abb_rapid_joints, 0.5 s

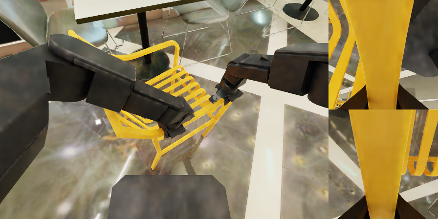R joints -64 23 102 -47 13 61 -5, 599 -262 547, -4 -8 -100, 84 53 -7, 27. L joints 65 -4 -121 84 82 31 -74, 424 23 577, -13 32 -94, -86 -50 -5, 26. Torso joints 144. Base. Camera 217 22 1138, 49 0 -87, 0 -100 0
T_ROB_R: MoveAbsJ [-63.5,23.2,102.0,-47.2,13.2,61.1,-5.1], vmax, fine, tool0;
T_ROB_R: g_MoveTo 27.4;
T_ROB_L: MoveAbsJ [64.9,-4.3,-120.9,84.3,81.7,30.7,-73.9], vmax, fine, tool0;
T_ROB_L: g_MoveTo 26.4;
Set_torso [144.2];
Set_base [0.0,0.0,0.0];

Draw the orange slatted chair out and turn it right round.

T_ROB_R: MoveAbsJ [-62.3,26.3,98.9,-50.9,9.0,61.5,1.7], vmax, fine, tool0;
T_ROB_R: g_MoveTo 0.0;
T_ROB_L: MoveAbsJ [65.9,-3.4,-121.2,83.7,80.1,27.3,-74.6], vmax, fine, tool0;
T_ROB_L: g_MoveTo 0.0;
Set_base [0.0,0.1,0.2];
